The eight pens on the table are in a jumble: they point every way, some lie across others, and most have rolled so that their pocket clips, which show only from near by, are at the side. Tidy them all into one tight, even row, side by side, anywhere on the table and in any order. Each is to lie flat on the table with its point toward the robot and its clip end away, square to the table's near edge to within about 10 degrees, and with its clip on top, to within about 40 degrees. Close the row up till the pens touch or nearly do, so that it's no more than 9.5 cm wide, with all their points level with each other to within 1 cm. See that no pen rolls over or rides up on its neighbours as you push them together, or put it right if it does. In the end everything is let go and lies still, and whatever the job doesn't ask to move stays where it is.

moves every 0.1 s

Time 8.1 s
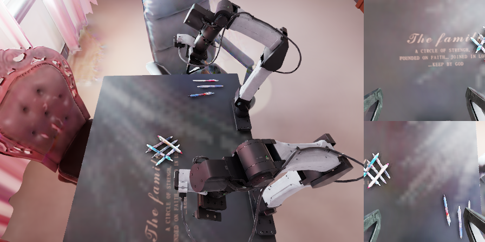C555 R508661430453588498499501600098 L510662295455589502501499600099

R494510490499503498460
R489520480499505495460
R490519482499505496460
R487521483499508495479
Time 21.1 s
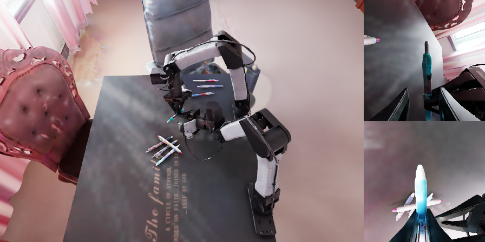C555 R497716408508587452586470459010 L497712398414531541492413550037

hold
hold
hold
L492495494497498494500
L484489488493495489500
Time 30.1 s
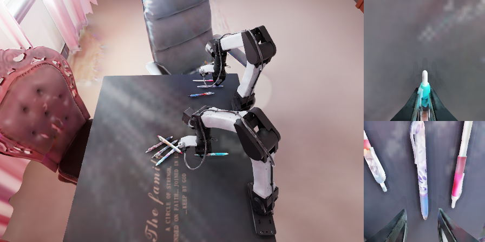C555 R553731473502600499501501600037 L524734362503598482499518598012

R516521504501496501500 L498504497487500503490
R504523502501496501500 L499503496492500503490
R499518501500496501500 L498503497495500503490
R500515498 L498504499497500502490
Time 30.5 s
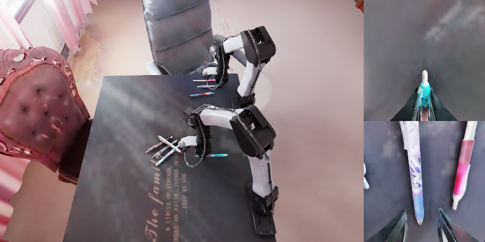C555 R555736474501600501499499600037 L524736361503597475498525597012

R500509497 L498505500497501502490
R500508496 L498505500497501502490
R501508494 L498504501498501502490
R501508493497499499500 L498503501498501503490
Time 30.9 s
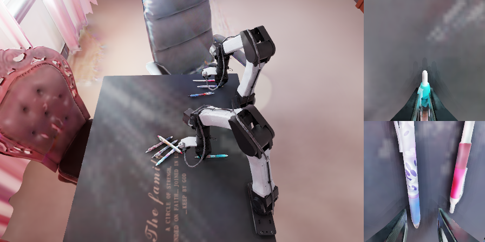C555 R555737475500600502498498600037 L524737361503596474498526596012

R502506493497500499500 L498502501499501503490
R501503495 L498502501498501503490
R500501498499500500469 L498502501498501502517
R500501499499500500469 L498501501498501502517
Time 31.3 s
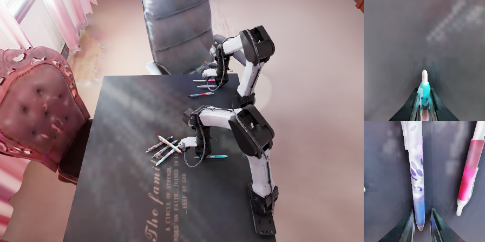C555 R556738474501600500498500600016 L524737361503596473498527596020

R500501499499500500485 L499501502499501502514
L499500503
L499501503
L499501502
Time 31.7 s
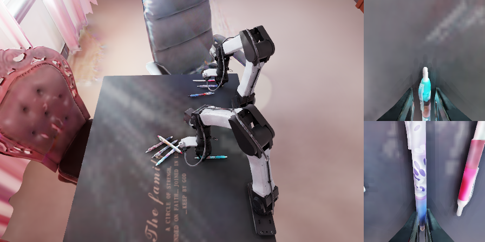C555 R556738474501600500498500600010 L524737361501596472498528596028

L498498503
L498495504
R500489499 L497485507
R500478499 L497476510
R500468499 L499467510
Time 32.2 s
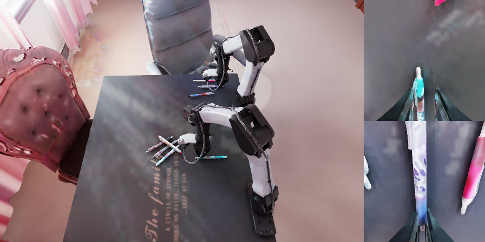C555 R556737472502600497498503600010 L522734364499597474498526597028

R498459503 L503464506
R493462490498500502500 L506468507502500498509
R490470473493500501500 L506473510507500498509
R488478458488500501500 L506475514513500498505
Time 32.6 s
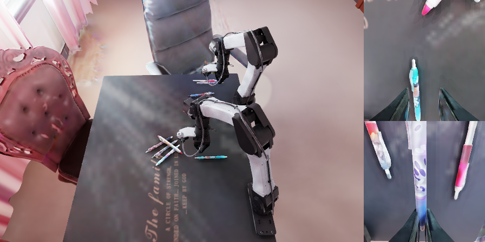C555 R554728470501600494496506600010 L522728368499597476498524597036

R486481452486500501500 L505473520518500499500
R487482455487502501500 L502471523520500501500
R487484455487503501500 L501473525521500502500
R487487454486503501500 L501477524521501501500
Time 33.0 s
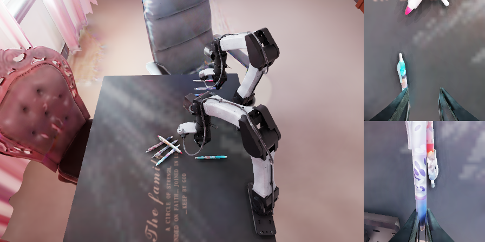C555 R549725456502598481494519598010 L522723373498600491497509600036

R487489454486503502500 L502480523521501501500
R488491452485503501500 L501481524522501501500
R488492450484504501500 L500480525522501501500
R488492452485504501500 L499480526522502501500
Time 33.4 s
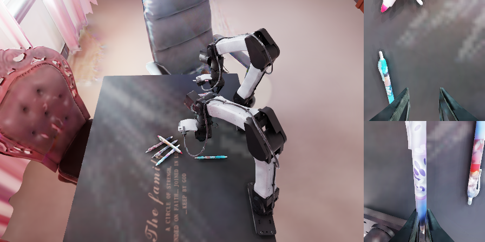C555 R545724443501594467492533594010 L523721380498600507497493600036

R488493451485504501500 L499481528523502502500
R487493451485504501500 L499483528523502502500
R487493453485504501500 L498483528523501502500
R486493453485504501500 L496483532524501503500
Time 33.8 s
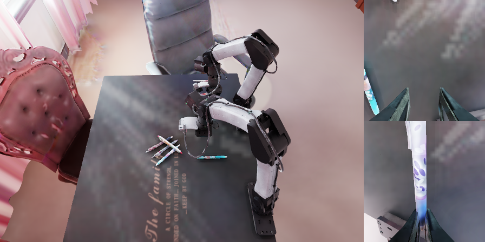C555 R541724429502589454492546588010 L523720385498598522498478598036

R486493454484504501500 L496483533524501503500
R486494456485504501500 L495483533524501504500
R488495469489505502500 L496481527520501503500
R488495474490505502500 L495481526519501503500
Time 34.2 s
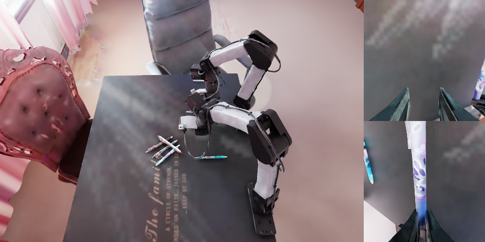C555 R538724418502582443492557582010 L523722392497594535498465594036

R489495478492504502500 L495481524518501503500
R489495478492503501500 L496483522516501503500
R491496480493503501500 L497484520515501503500
R492496483493503501500 L497483519514501503500
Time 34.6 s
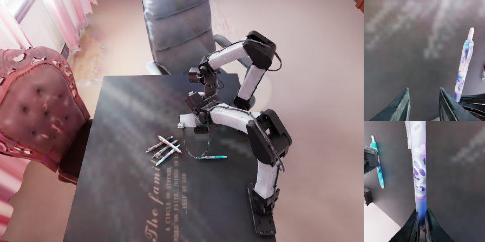C555 R536723412501578438493562578010 L522722396495590543497457590036

R493496486494503501500 L498484517513501503500
R494496487495502501500 L499484516512502502500
R494496487495502501500 L500485515511502502500
R495497487495501501500 L500485515511502502500
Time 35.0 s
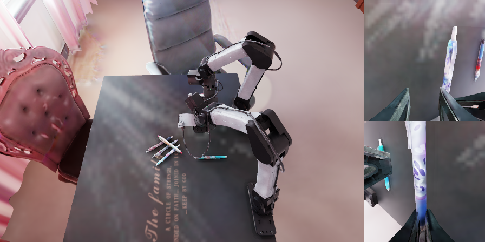C555 R535723409501576434493565575010 L521721399494587548497452587036

R495497489496501501500 L501487514510502502500
R496497492497501501500 L501487511508502502500
R497496495498502501500 L501487510507502501500
R498497496 L501487508507502501500
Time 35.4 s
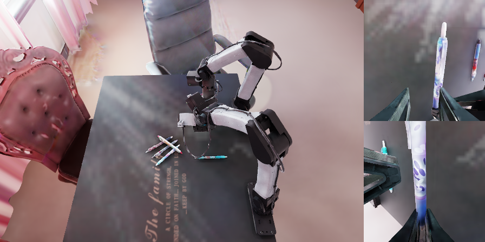C555 R534723407501574433493567574010 L521721400493586550497450586036

R499497497 L501488507507502501500
R499497497 L501488507506503501500
R498496497 L501488507506503501500
R498497498 L501488506505502501500
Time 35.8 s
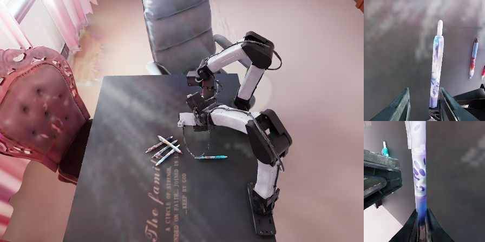C555 R534723407500574432495568574010 L521721401494585552497448585036

R499497498 L500489504504502502500
R499498499 L499491502503501502500
L500493501502501502500
L500497500
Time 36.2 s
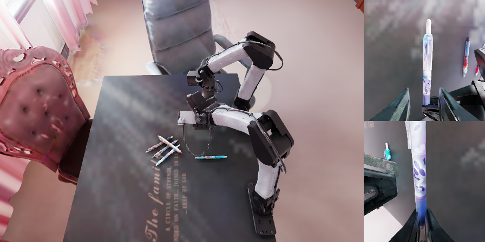C555 R534722406499573432494568573010 L521718402494583555499445583036

hold
L500502499
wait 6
L499506505
L499511510
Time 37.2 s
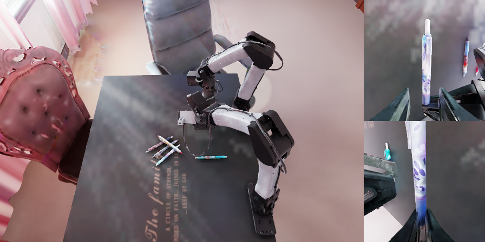C555 R534723406499573432494568573010 L521718402494583555500444583036

L498516514
L497522517
L496518514
L494509511
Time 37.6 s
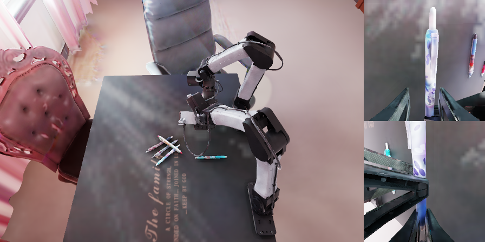C555 R534723406499573432494568573010 L522723405496584554500446584036

L493501509
L493500507
L494500507
L494500506
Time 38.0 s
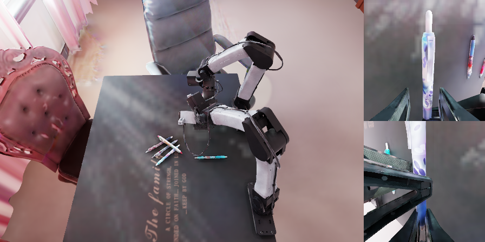C555 R534723406499573432494568573010 L522723406495583555500445583036

L495501505
L498503503
L499503501500499500471
L500501500500500500471
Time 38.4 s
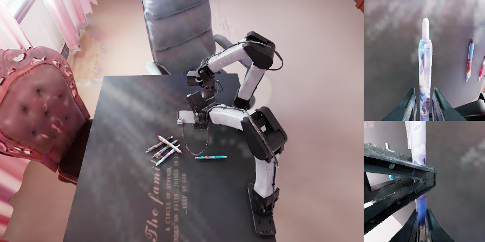C555 R534723406499573432494568573010 L521723407494583555499445583016

L500500500500500500485
hold
hold
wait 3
R500500500500500500516
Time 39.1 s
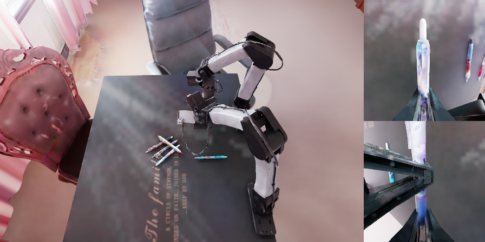C555 R534723406499573432494568573012 L520723407494583555499445583010

R500500500500500500516
R500500500500500500511
hold
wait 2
R500492508
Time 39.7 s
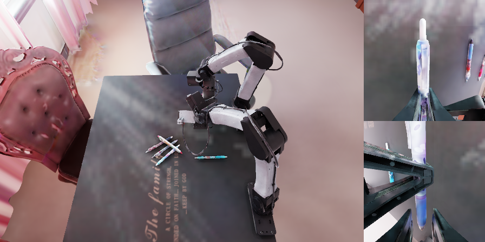C555 R534723406499573432494568573025 L520723407494583555499445583010

R500483515
R500474524
R500468530
R503476534506497499512 L503497489497500499500
